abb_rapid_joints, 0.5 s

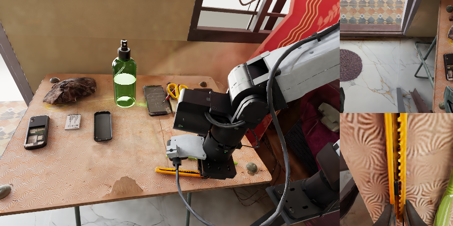R joints 68 96 51 -45 0 -7, 99 -154 13, 0 1 -100, 96 -26 0, 10. L joints 14 77 98 -84 6 11, 272 446 309, 46 0 -89, 2 -100 1, 98. Camera -84 33 402, 68 -27 -68, -24 -96 14
T_ROB_R: MoveAbsJ [67.8,95.7,50.9,-44.5,-0.1,-6.9], vmax, fine, tool0;
T_ROB_R: g_MoveTo 10.5;
T_ROB_L: MoveAbsJ [13.6,76.8,97.7,-84.0,6.4,10.6], vmax, fine, tool0;
T_ROB_L: g_MoveTo 98.2;

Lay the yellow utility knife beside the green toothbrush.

T_ROB_R: MoveAbsJ [67.8,95.3,51.1,-44.9,-0.1,-6.9], vmax, fine, tool0;
T_ROB_R: g_MoveTo 27.5;
